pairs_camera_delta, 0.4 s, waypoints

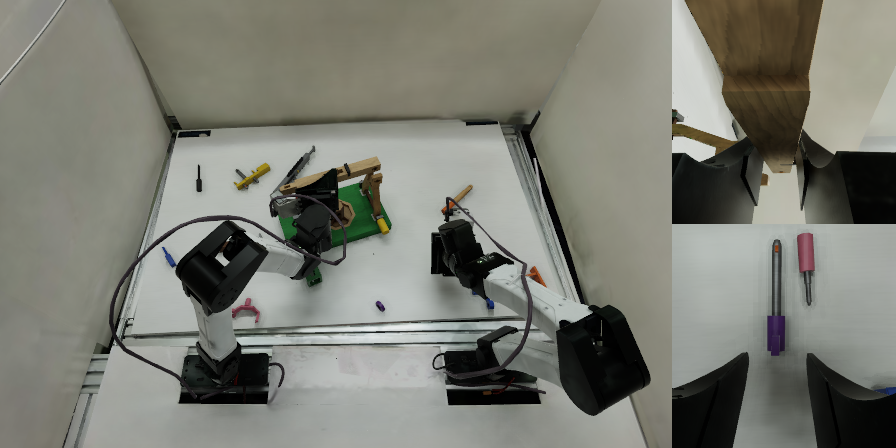R 278 95 996, 3 -16 99, 100 0 -3, 46. L -14 -116 970, -6 -85 52, -3 -52 -85, 24. Camera 964, -3 -53 -85

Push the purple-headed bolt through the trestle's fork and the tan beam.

R: grip=+1 | L: position x=+2 y=+2 z=+3 rotation rx=-0.3 ry=+0.2 rz=+0.9 grip=-24
